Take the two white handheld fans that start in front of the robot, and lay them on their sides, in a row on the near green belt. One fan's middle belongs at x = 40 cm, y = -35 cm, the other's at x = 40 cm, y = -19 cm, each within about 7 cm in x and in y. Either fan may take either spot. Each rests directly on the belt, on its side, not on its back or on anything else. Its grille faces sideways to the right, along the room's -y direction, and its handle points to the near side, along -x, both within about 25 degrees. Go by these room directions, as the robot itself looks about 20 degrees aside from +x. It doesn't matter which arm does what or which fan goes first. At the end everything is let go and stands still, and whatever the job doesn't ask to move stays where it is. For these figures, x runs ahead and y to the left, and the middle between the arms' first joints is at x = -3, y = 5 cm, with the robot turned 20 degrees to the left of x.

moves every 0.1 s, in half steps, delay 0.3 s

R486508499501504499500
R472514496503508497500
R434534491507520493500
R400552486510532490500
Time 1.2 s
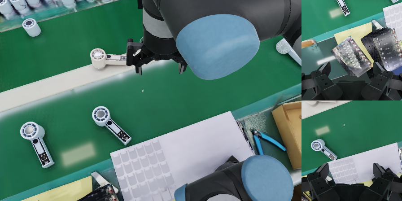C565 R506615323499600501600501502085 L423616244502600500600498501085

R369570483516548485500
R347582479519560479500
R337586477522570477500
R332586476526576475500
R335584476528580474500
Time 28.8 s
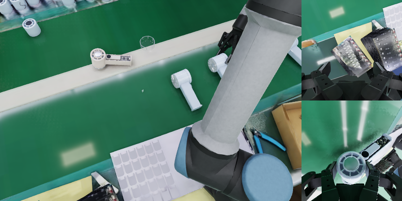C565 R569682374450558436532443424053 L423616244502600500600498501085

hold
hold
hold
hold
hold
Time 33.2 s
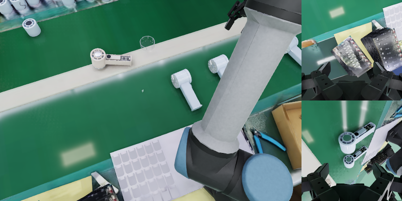C565 R575661389450558436532443424085 L423616244502600500600498501085

hold
hold
hold
hold
hold
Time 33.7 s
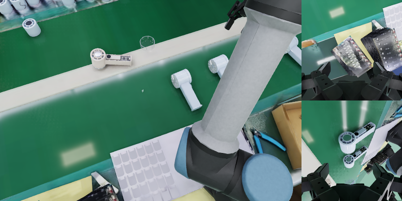C565 R575661389450558436532443424085 L423616244502600500600498501085

done
